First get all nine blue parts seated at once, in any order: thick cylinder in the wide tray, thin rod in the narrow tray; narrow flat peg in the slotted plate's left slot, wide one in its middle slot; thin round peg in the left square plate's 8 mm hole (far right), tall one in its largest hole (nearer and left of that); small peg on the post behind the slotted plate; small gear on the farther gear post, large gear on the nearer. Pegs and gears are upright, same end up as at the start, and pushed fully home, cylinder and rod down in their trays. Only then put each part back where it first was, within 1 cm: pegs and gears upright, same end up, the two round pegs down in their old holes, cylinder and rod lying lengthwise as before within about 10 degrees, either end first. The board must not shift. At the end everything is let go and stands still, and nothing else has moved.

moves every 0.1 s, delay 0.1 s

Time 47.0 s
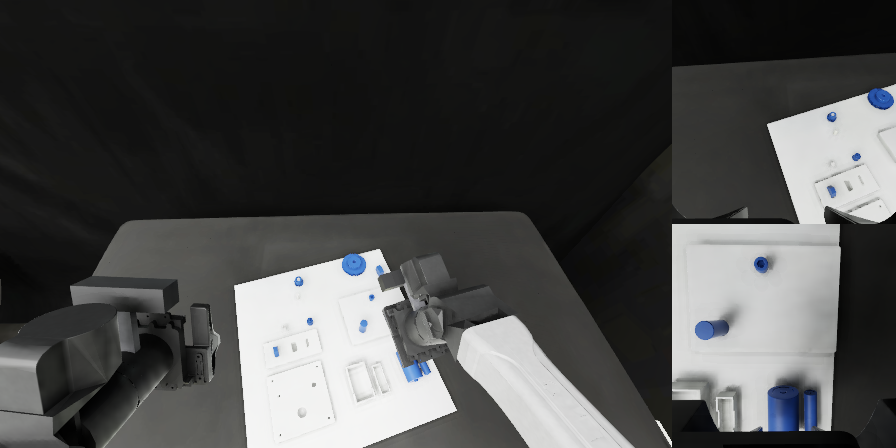C551 R537647286493597523595500531042 L445609281501563578600500498069

L479495466498497500500
L485498470497498500500
L491502477
L492503480
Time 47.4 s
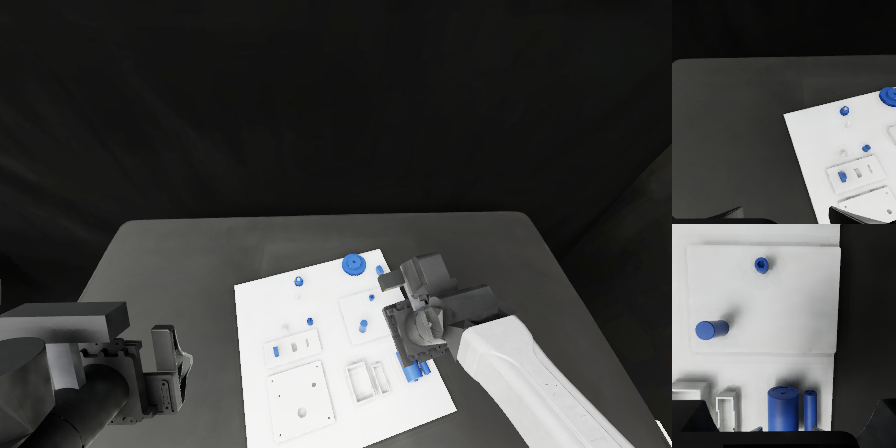C551 R537647286493597523595500531042 L439606274497563577600500503074

L493504480
L493503479
L494502480
L495503482
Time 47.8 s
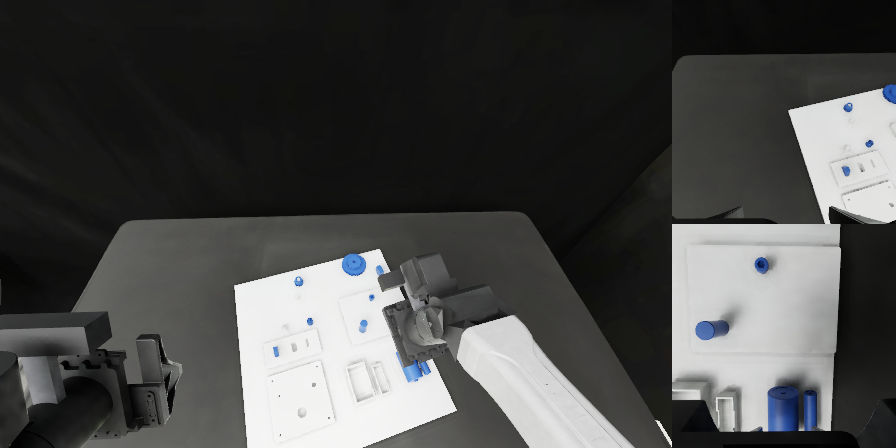C551 R537647286493597523595500531042 L437605271496563577600501504074

L495504482498501500500
L495505482497501500500
L496505483497501500500
L497505485
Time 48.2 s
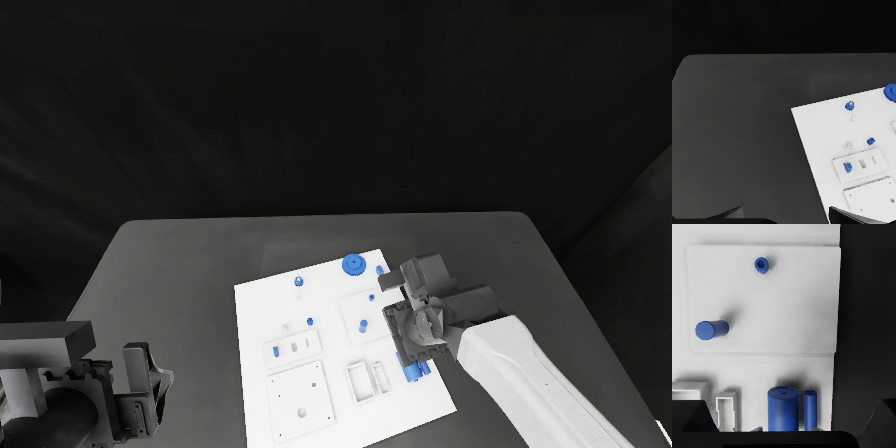C551 R537647286493597523595500531042 L436604268496564577600501505074

L499505488
L499506489
L499506489
L500506489
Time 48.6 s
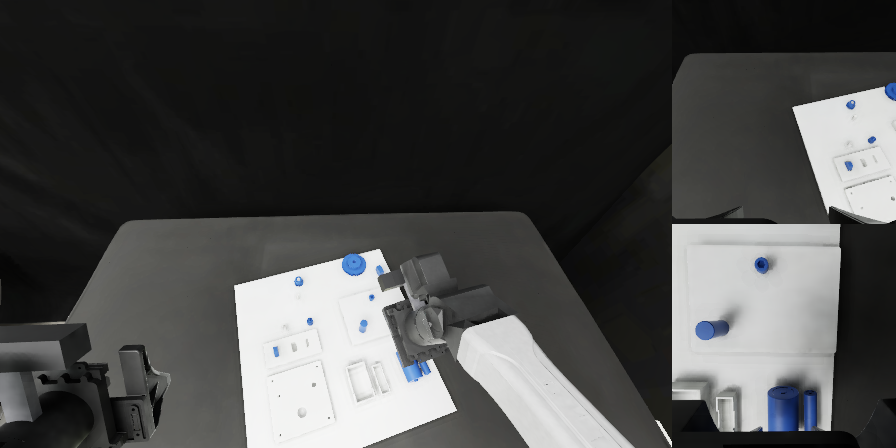C551 R537647286493597523595500531042 L435604267496564577600501505074

L500504491
L500503495
L500502497
L500502499
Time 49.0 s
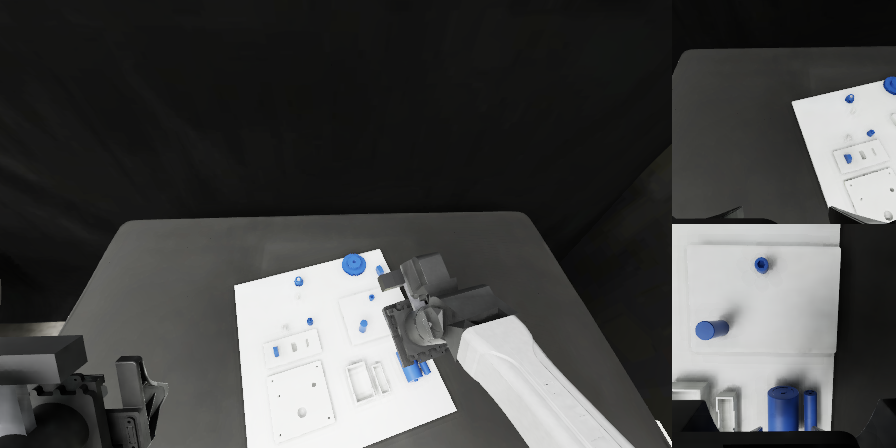C551 R537647286493597523595500531042 L435605265497565576600501504074

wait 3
R500506498498501499500
R499511496497501499500
R499512495496501498500
R499512495496501498500
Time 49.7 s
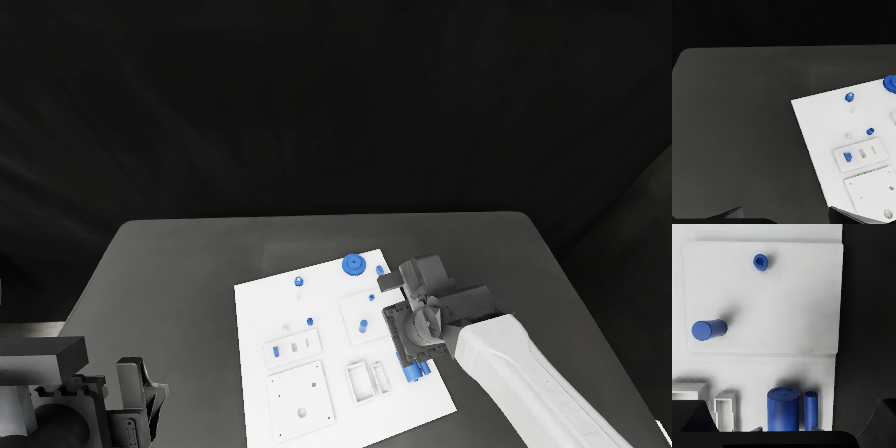C551 R537649286493598521595500531042 L435605265497565576600501503074

R499512495496501498500
R499511496497501499500
R499509497
R499509496497501499500
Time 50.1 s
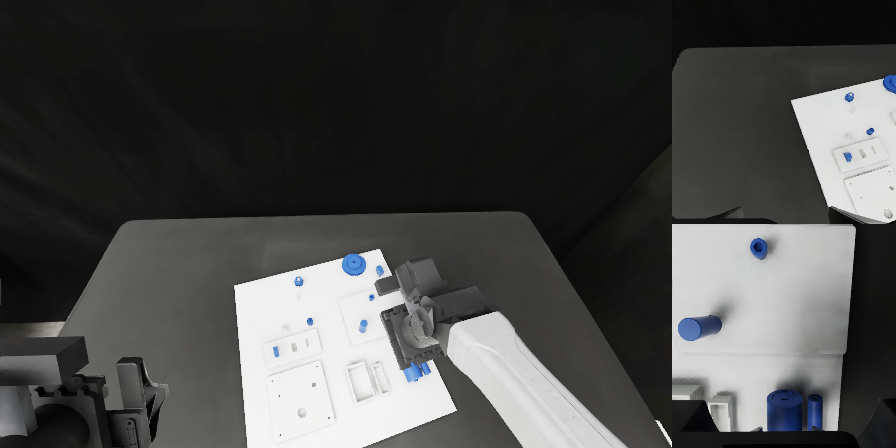C551 R537653285494598518595500531042 L435605265497565576600501503074

R500510495497501499500
R500510496497501499500
R499506496
R499503497
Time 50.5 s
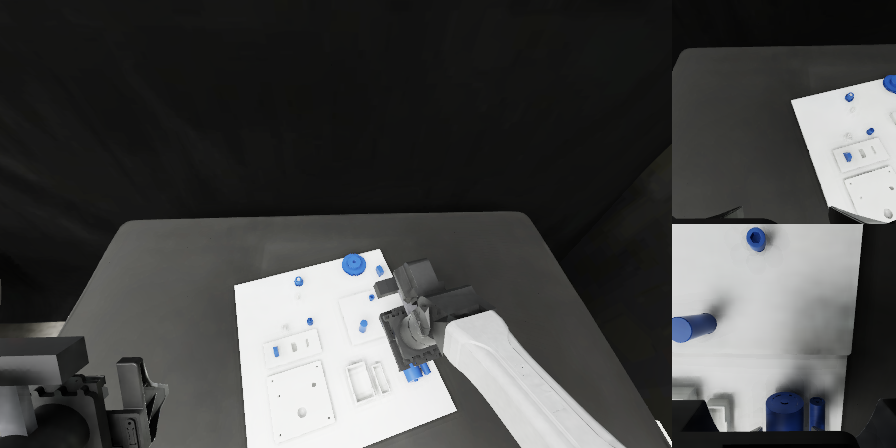C551 R537655285495599516595500531042 L435605265497565576600501503074

R499502497
R499502497
R499502497
R499502497
R500502497
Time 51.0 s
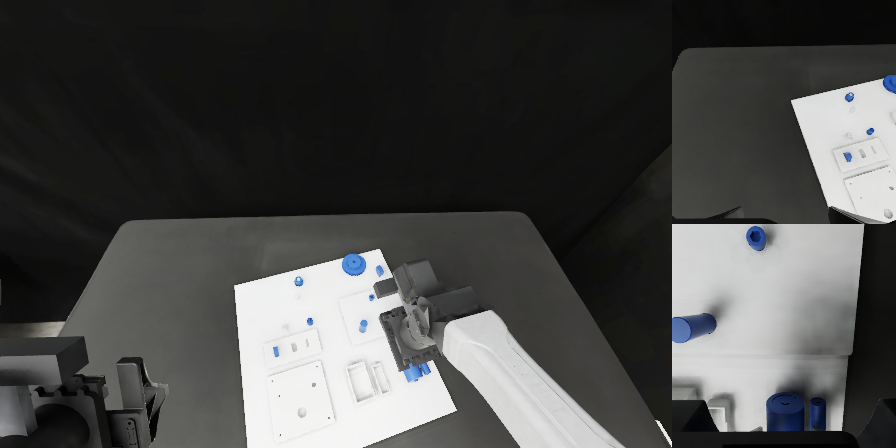C551 R537655285494599516595500531042 L435605265497565576600501503074

R501502497
R501502498
R501502498
R501502498
R501502498
R501502498
R501502498
R501502498
R501501499
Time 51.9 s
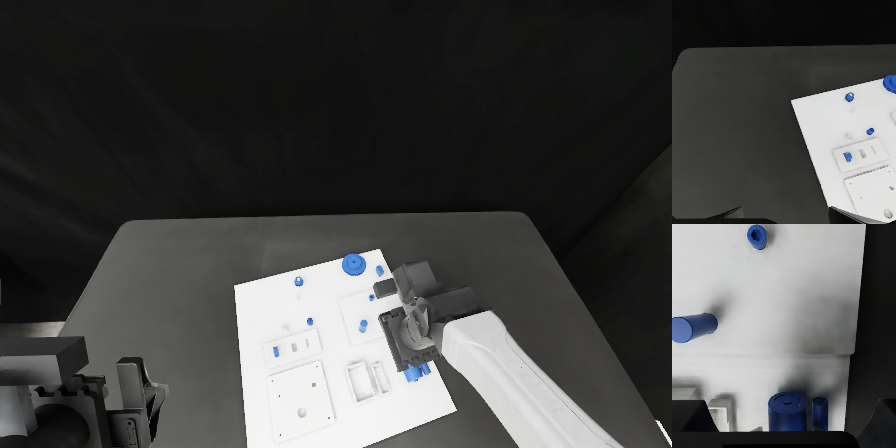C551 R536655284495599515595501530042 L435605265497565576600501503074

hold
hold
hold
R500500500500500500460
R500500500500500500460
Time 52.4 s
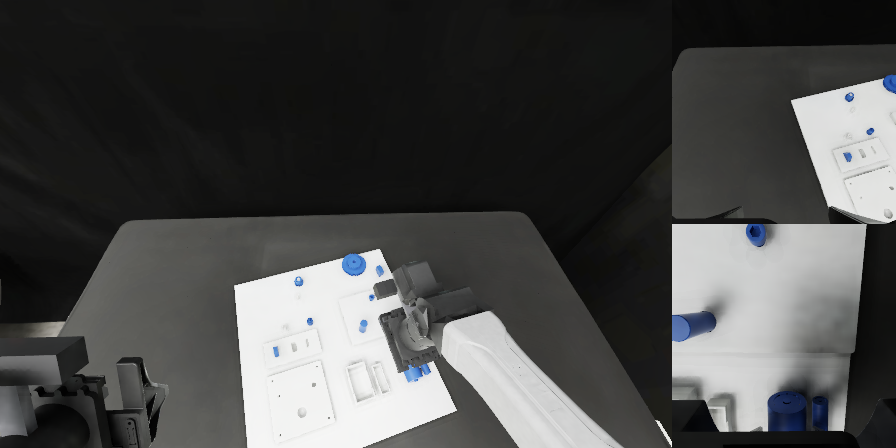C551 R537655284495599515595500530030 L435605265497565576600501503074

R500500500500500500471
R500500500500500500472
R500500500500500500472
hold
R500491501502500501490
R499483503505500501490
R493470501504500501490
R487458499503500501490
R475451501504501501490
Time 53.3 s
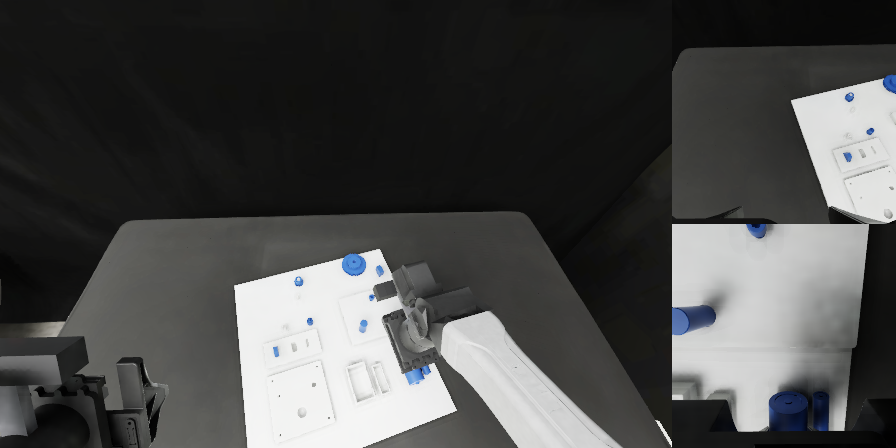C551 R536653280497600509595500531029 L435606265497565576600501503074

R466450508507501502490
R460462504505502502490
R459477500502503502490
R469489501501503501490
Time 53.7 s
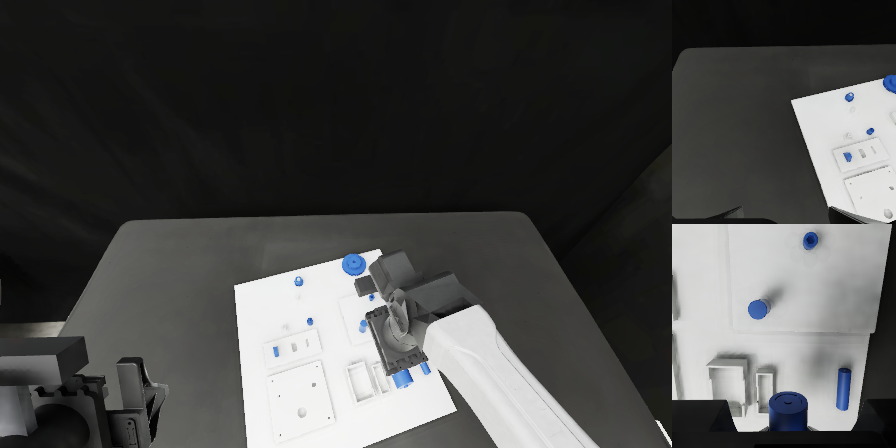C551 R525642279496599510595500532029 L435606265497565576600501503074

R474499501501503501490
R478501502501503501490
R478500503502503502490
R479499503503503502490
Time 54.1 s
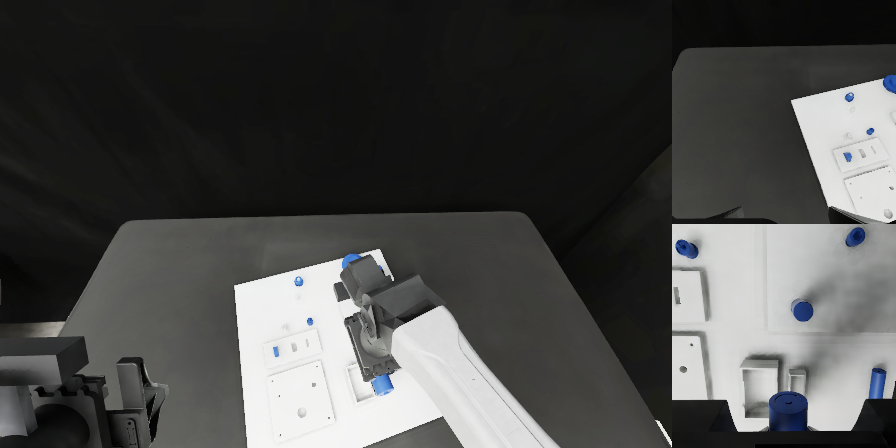C551 R518645276498600507595500531029 L435606265497565576600501503074

R485496504503502502490
R489496506504502502490
R491498507504502502490
R491500507504501502490
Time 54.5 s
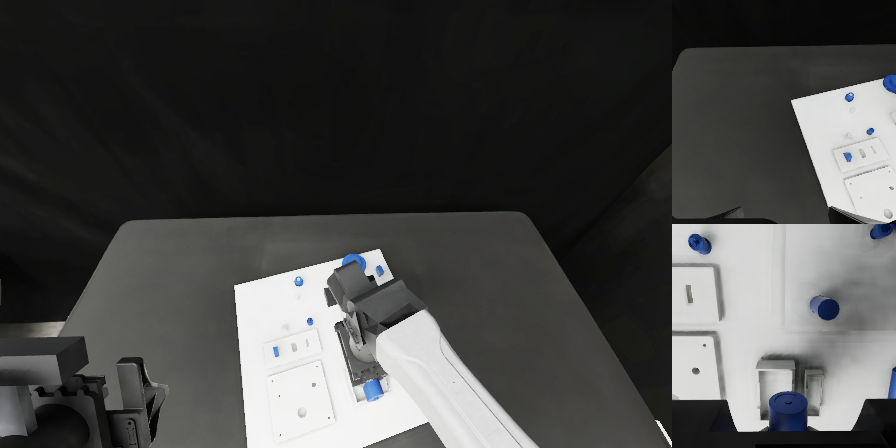C551 R515646275498600506595500530029 L435606265497565576600501503074

R490503506503501502490
R491505504
R492507503
R494506502
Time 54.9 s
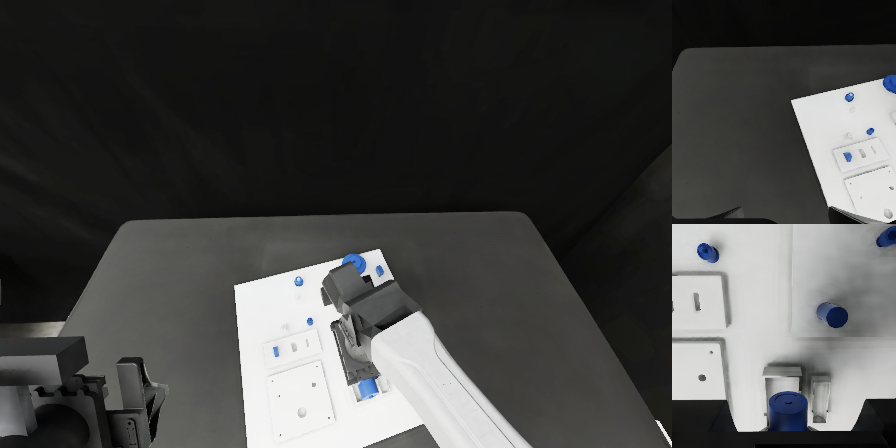C551 R512647276497600508596501529029 L435606265497565576600501503074

R496504502
R497502502
R497501503
R497501503
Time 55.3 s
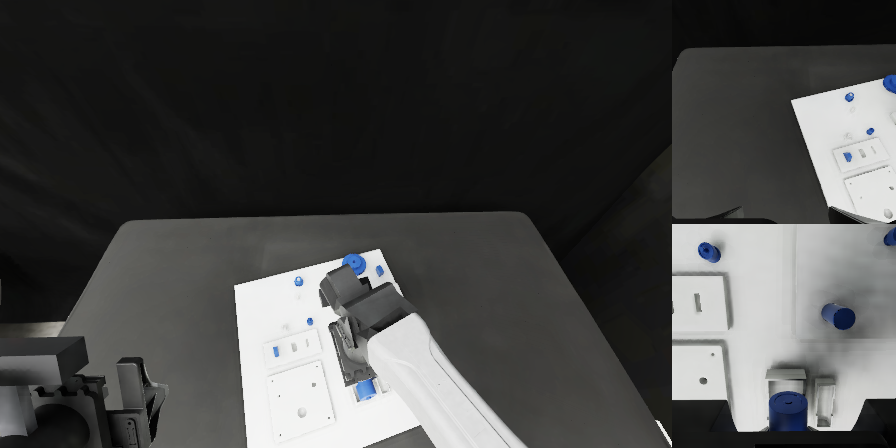C551 R512648275497600508596501529029 L435606265497565576600501503074

R497501503
R498500502
hold
hold
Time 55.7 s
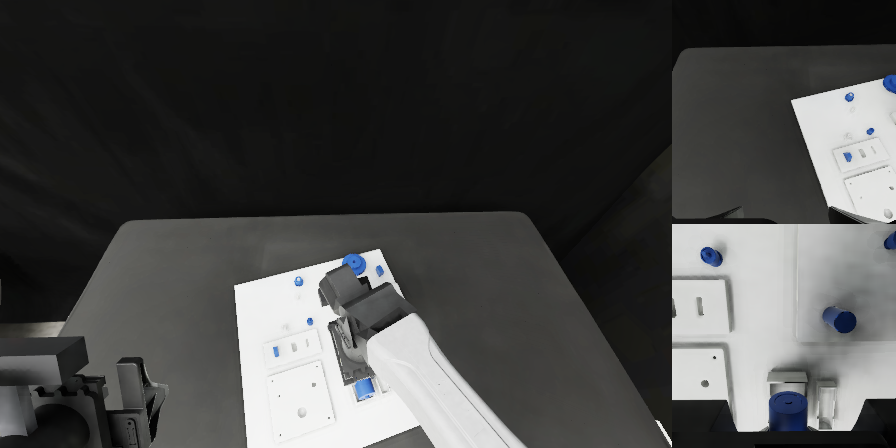C551 R511648276496600509596501529029 L435606265497565576600501503074

hold
R500502500
R500503500500500499490
R501505499
R501506498498500499490
R502506498
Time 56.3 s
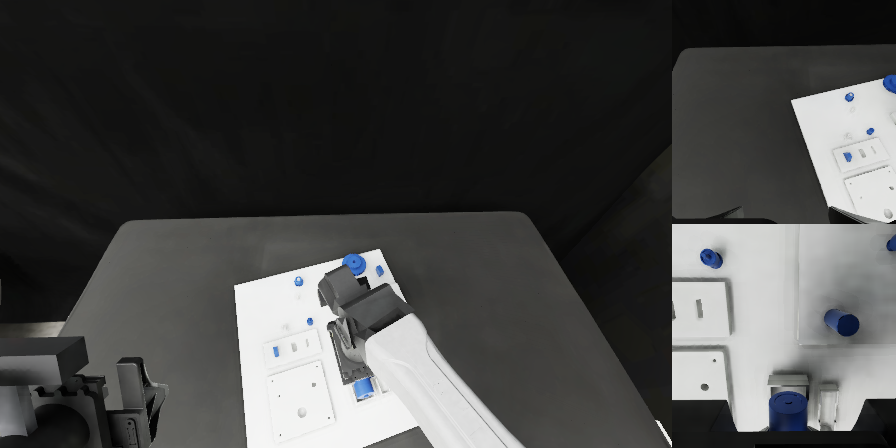C551 R511649276497600509596501529029 L435606265497565576600501503074

R502507498498500499490
R501504499
R501502499
hold
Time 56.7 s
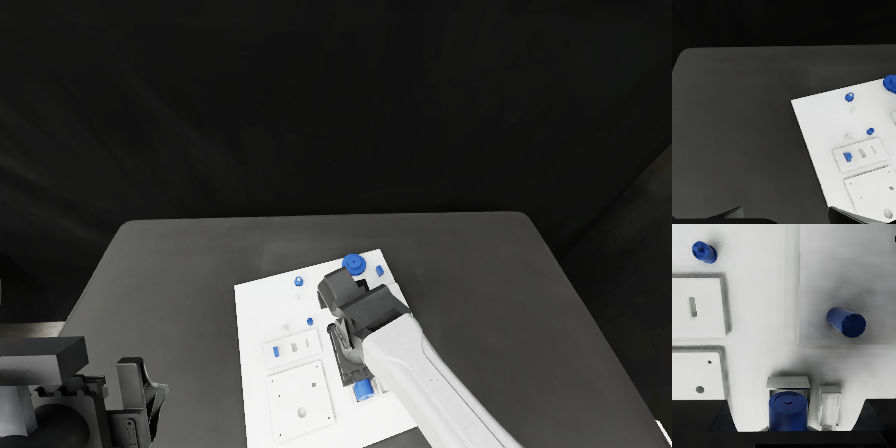C551 R511651276498600507596500529029 L435606265497565576600501503074

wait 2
R501499502
R500499504502501500490
R500500505
R500499506
R501500503504500501490
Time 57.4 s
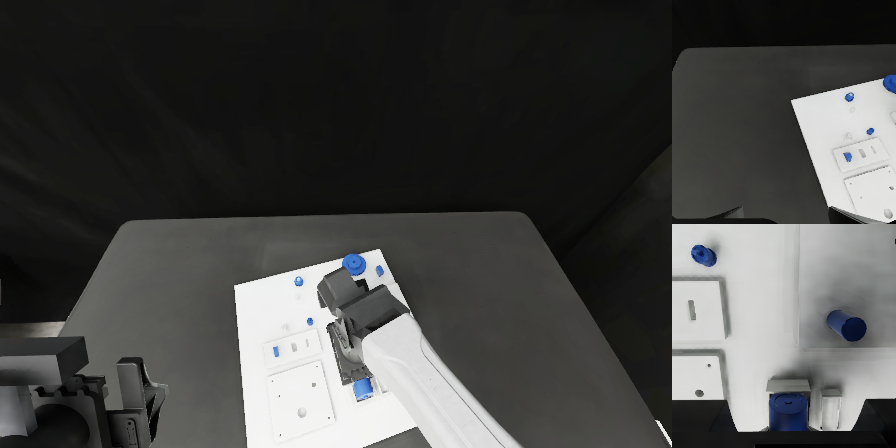C551 R511651276498600508596500529029 L435606265497565576600501503074

R501501502505500501490
R502501500505500501490
R501493501506500502490
R501494501506500502490
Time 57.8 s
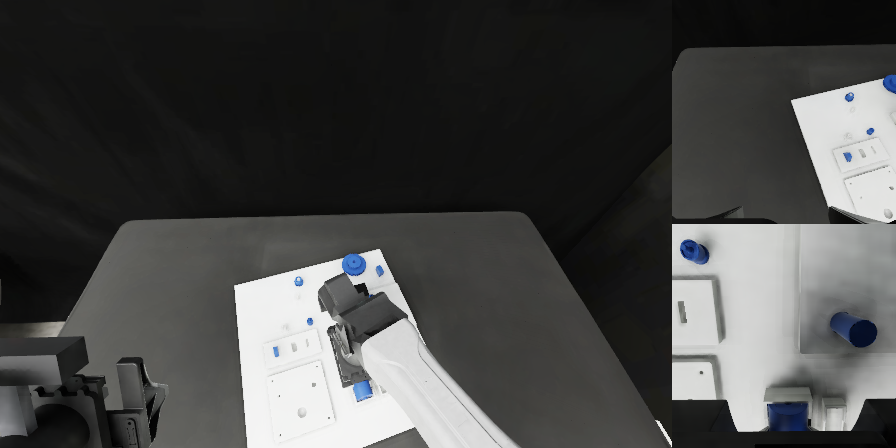C551 R511655276497599510596500529029 L435606265497565576600501503074

R501495500505500501490
R501497500504500501490
R501499500504500501490
R501499499503500500490
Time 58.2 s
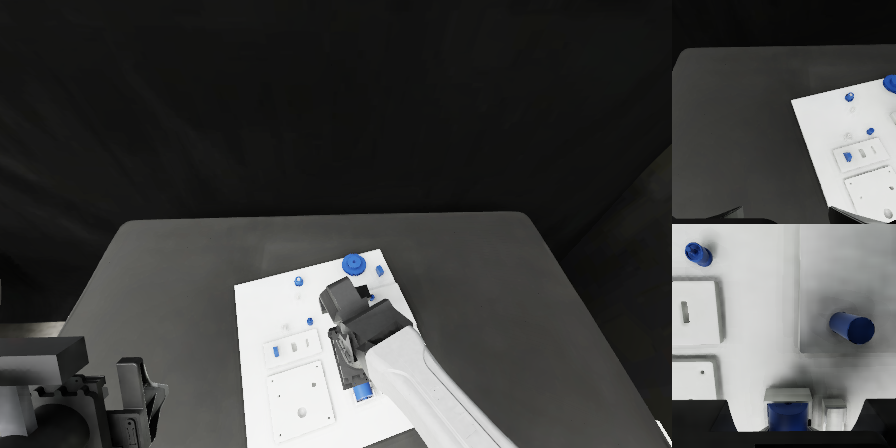C551 R511655276495599514596501529029 L435606265497565576600501503074

hold
hold
hold
hold
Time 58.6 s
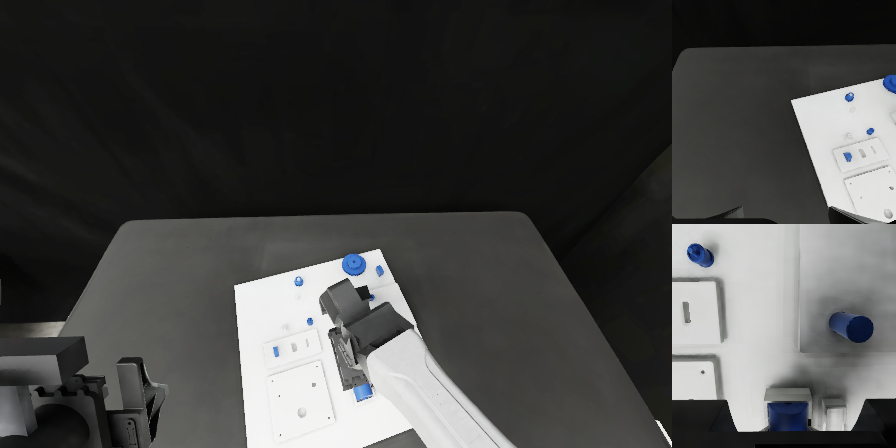C551 R511655276495599515596500529029 L435606265497565576600501503074

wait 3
R500492501502500501490
R500486503504500502490
R500486503504500502514
R500486503504500502513
R500486503504500502513
R500486502503500502500
R500486502503500502500
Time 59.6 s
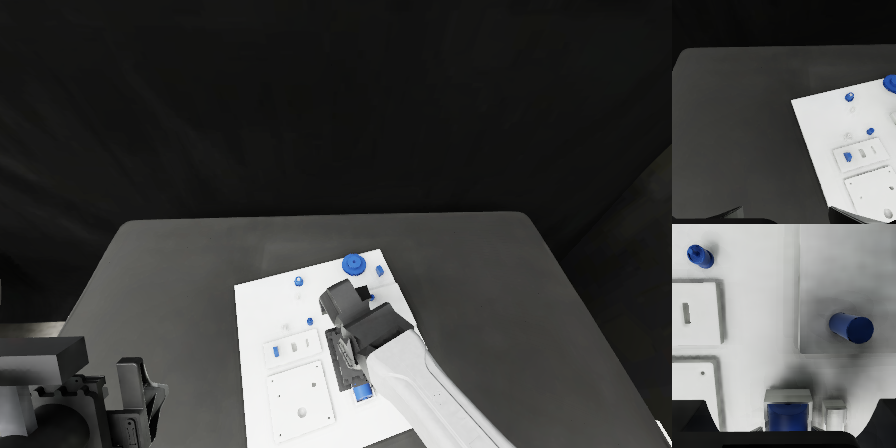C551 R511655276495599515596500529041 L435606265497565576600501503074

R500487502503500502500
R500492501
R500498500
R500502499
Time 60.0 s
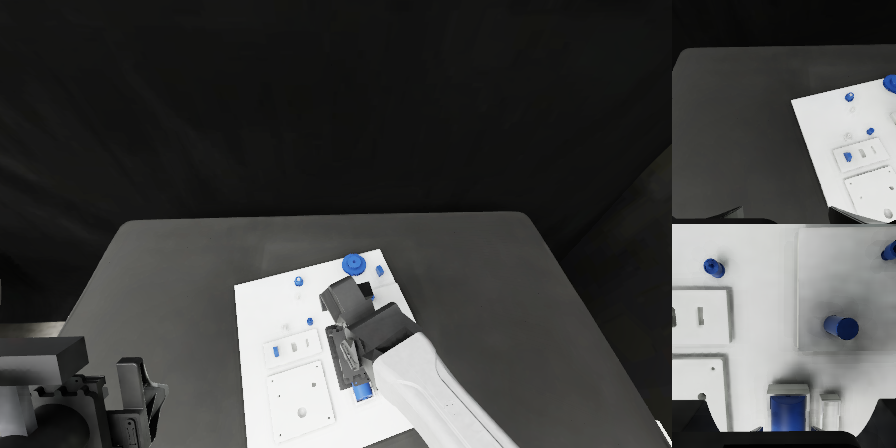C551 R511651277493598519596501529041 L435606265497565576600501503074

R500503499
R500503500
R500502500
R500502500
R500502500
R500502500
R500502500
R500502500
R500502500
R500502500
R500502500
R500502500
R500502500
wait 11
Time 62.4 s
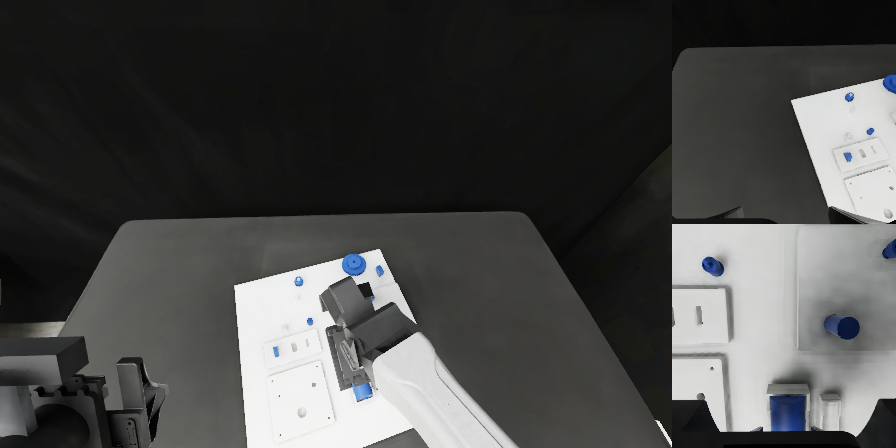C551 R511651277494598518596501529041 L435606265497565576600501503074

R499494501501500501500
R499488502503500501500
R498481503505500502500
R498473504506500503500
R506469506506500504500
R513463508506500503500
R525462511506499503500
R535463517506499503500
R527468515506499503500
R527472514506498502493
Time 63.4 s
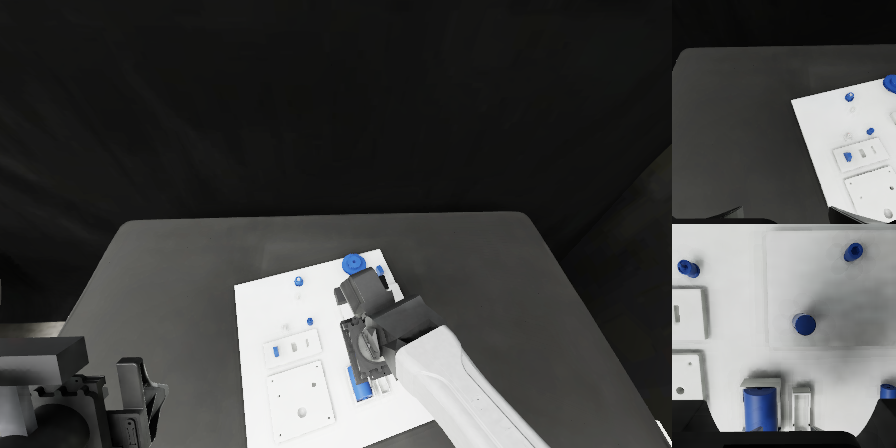C551 R521648280495598518596500528041 L435606265497565576600501503074

R529474513505497502493
R525475511505496502500
R531479514505497502500
R531483514505497502500
